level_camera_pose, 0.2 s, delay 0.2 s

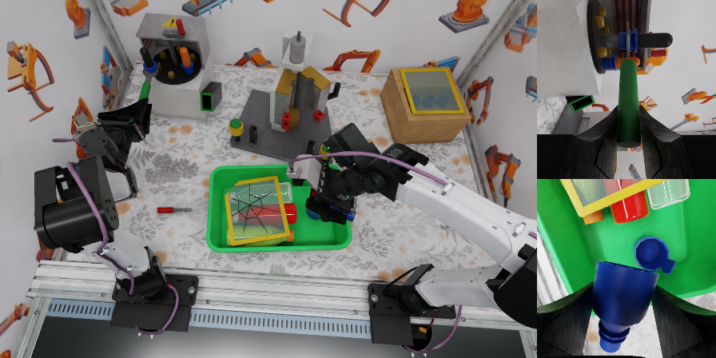R 139 702 306, -46 88 11, 22 0 97, 59. L -312 649 561, 5 -4 100, 0 -100 -4, 20. Camera 850, 1 88 47, 100 -1 0
R535676326454588511522500597059 L422662390505496600500400496020

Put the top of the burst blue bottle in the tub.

R536675326454588511523500597040 L422662390505496600500400496004
